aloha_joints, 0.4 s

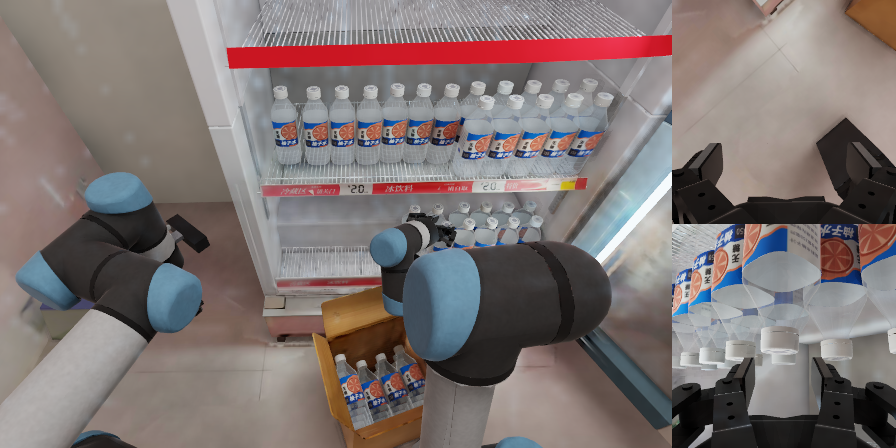R joints -177 -70 126 -198 -134 208, 564 -316 499, 59 -67 -45, 74 67 -1, 40. L joints -205 -116 116 -89 -90 19, 330 298 590, -2 0 -100, -69 -73 1, 85. Camera -59 0 1216, 67 -3 -74, -7 -100 -2
[-3.573, -2.018, 2.023, -1.555, -1.575, 0.325, 1.00, -3.096, -1.229, 2.206, -3.449, -2.342, 3.631, 0.47]

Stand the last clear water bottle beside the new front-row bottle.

[-3.573, -2.018, 2.023, -1.555, -1.575, 0.325, 1.00, -3.186, -1.510, 2.215, -3.088, -2.494, 3.452, 0.47]
